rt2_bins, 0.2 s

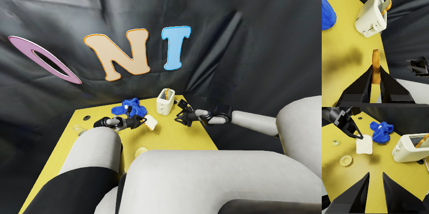R 405 -39 241, 36 68 -64, 89 -46 1, 32. L 429 172 181, 51 -74 -44, -12 -57 81, 15. Base. Camera 62 61 688, 70 0 -72, 1 -100 0

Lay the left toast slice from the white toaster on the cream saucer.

0 128 128 128 128 128 128 160 116 134 125 124 133 126 217 128 128 128
